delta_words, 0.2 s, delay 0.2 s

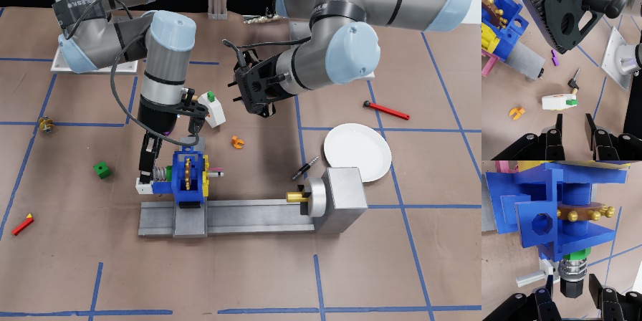R -165 658 337, -24 83 -50, 4 -51 -86, 47. L 22 562 488, -52 76 40, -37 -62 69, 28. Camera 792, 5 87 49, 100 -5 0

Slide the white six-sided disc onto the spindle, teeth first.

R left 1 up 4 near 2 tipaway 16 open 1 L left 17 down 3 away 19 tipnear 11 cw 12 tipleft 5 close 1
